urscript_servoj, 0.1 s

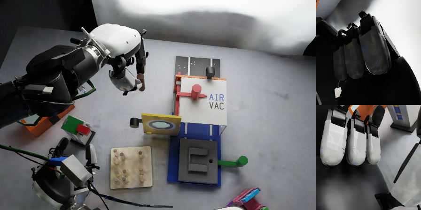R joints -47 -141 91 -151 -48 -46, 301 261 61, 90 -3 -44, -3 -100 0, 50, tips 45 108 70, 49 33 75, 28 75 5, 41 72 -10, 52 72 -28. L joints 8 -47 47 -116 -29 159, 452 125 202, -2 -76 -65, 100 -3 1, 14, tips 36 -91 71, 37 -50 73, 22 -73 10, 36 -72 -4, 50 -71 -18. Camera 163 20 731, 40 9 -91, 21 -98 0
servoj([-0.8239, -2.4534, 1.5961, -2.6432, -0.8335, -0.7986]) # right
rq_move(119) # right
set_thumb([0.045, 0.108, 0.070]) # right
set_index([0.049, 0.033, 0.075]) # right
set_middle([0.028, 0.075, 0.005]) # right
set_ring([0.041, 0.072, -0.010]) # right
set_little([0.052, 0.072, -0.028]) # right
servoj([0.1477, -0.8286, 0.8180, -2.0316, -0.5009, 2.7729]) # left
rq_move(216) # left
set_thumb([0.036, -0.091, 0.071]) # left
set_index([0.037, -0.050, 0.073]) # left
set_middle([0.022, -0.073, 0.010]) # left
set_ring([0.036, -0.072, -0.004]) # left
set_little([0.050, -0.071, -0.018]) # left

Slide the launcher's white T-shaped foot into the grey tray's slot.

servoj([-0.8222, -2.4633, 1.6045, -2.6404, -0.8370, -0.7994]) # right
rq_move(104) # right
set_thumb([0.046, 0.108, 0.070]) # right
rq_move(255) # left
